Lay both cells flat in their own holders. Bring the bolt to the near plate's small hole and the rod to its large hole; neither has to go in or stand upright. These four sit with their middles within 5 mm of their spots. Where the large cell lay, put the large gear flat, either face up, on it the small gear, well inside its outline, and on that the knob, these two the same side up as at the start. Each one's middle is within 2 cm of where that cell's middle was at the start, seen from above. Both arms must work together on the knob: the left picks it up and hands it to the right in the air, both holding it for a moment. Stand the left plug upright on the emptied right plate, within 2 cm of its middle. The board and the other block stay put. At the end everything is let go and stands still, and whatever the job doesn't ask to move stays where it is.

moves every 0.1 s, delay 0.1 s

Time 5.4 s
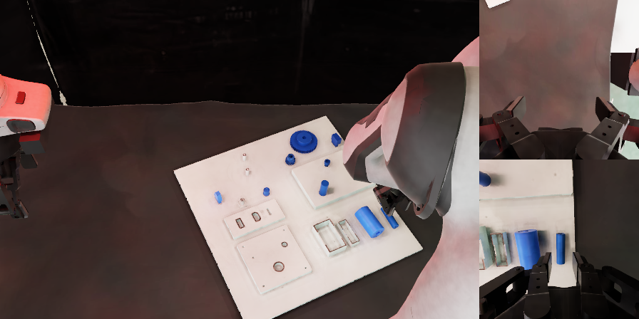C554 R577727386500600500593500537027e555580311 L419671359502600497509497400085e425582243

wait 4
R498504500
R498509501
R497516501
R497523501
R497524501
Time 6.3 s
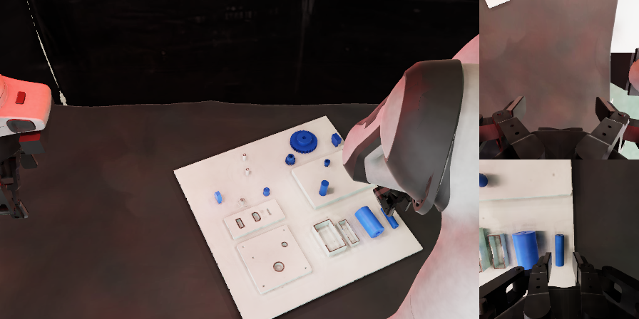C554 R578729386500600500593500536027e555581313 L419671359502600497509497400085e425582243

R497523501
R498517502
R499511503
R499506503
R499503503
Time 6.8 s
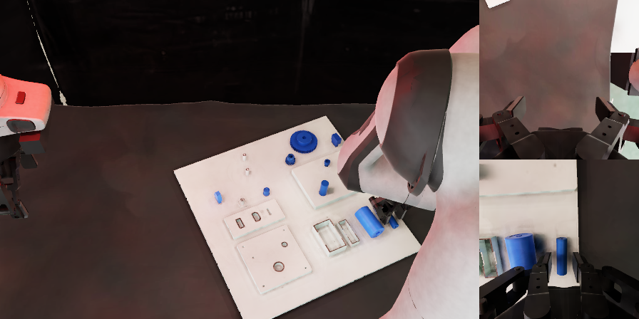C554 R577735386500600500593500536027e555583319 L419671359502600497509497400085e425582243

R499501503
R498501502
R498501502
R498501501
hold
hold
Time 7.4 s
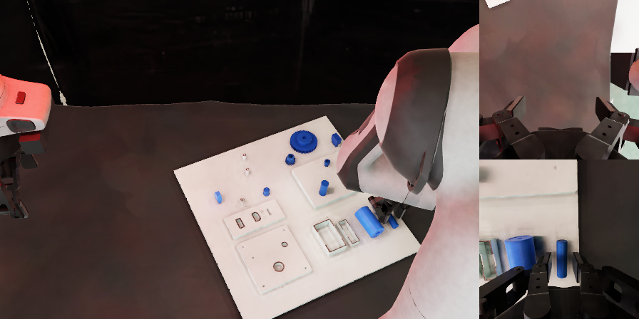C554 R577736386500600500593500537027e556583320 L419671359502600497509497400085e425582243

hold
hold
hold
R500500500500500500473
R500500500500500500473
R500500500500500500476
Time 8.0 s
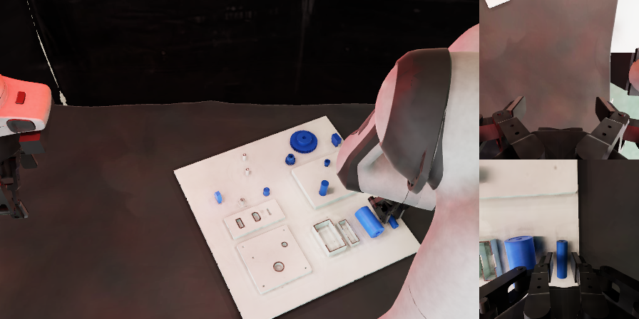C554 R577736386500600500593500537019e556584320 L419671359502600497509497400085e425582243

R500500500500500500485
R500493500500500500487
R500486500500500500487
R500473500500500500487
R500461498
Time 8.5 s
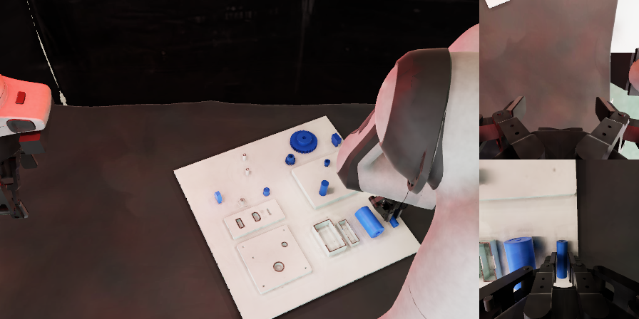C554 R577735387500600501593500537013e555583319 L419671359502600497509497400085e425582243

R494457494
R489457490
R474468482498499500490
R459480474
R446489468497498499490
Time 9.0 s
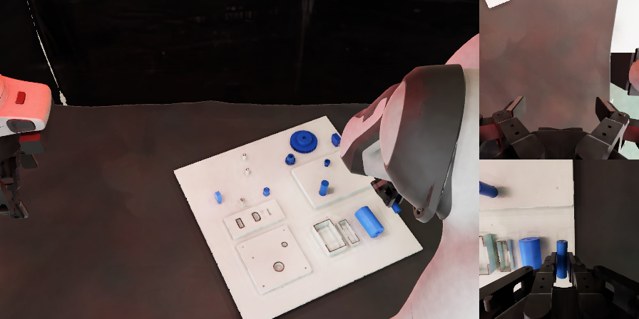C554 R574724388499600502592500538013e554579310 L419671359502600497509497400085e425582243

R440494465497498499490
R448498469498498499490
R460501473
R477510480
R490518486
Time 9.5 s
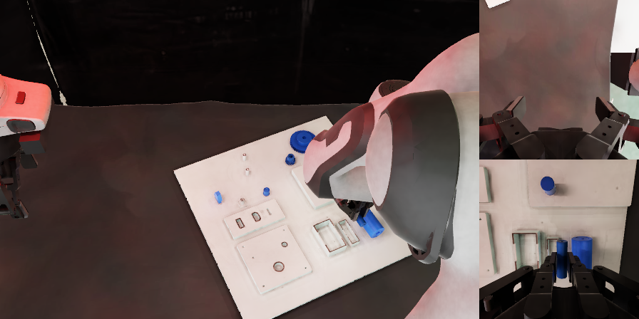C554 R556725380499600499591502542013e550577304 L419671359502600497509497400085e425582243

R496522490
R498525493
R498520494
R497514495
R497508496
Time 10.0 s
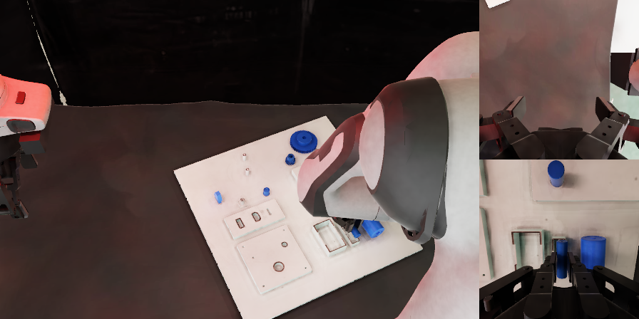C554 R555731378499600500591501542013e550579309 L419671359502600497509497400085e425582243

R497503498
R497500498
R497500498
R497500498
R497500498
R497500498
R497500498
